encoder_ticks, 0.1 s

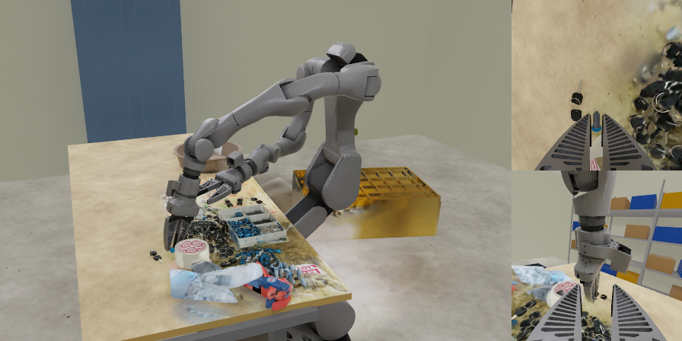R joints -79 -14 -44 -105 7 -18 -10, 593 163 144, 82 55 -12, 57 -81 13, 54. L joints -11 14 139 -47 -59 31 -36, 726 252 26, 33 9 -94, -90 -26 -34, 19. Camera 960 1686 808, -32 -88 -34, -94 34 0
1149,1890,1552,849,2130,1847,1933,54,1928,2212,3630,1512,1373,2400,1642,19

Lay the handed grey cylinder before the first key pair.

1149,1890,1552,849,2130,1847,1933,56,1926,2212,3630,1513,1374,2394,1641,5
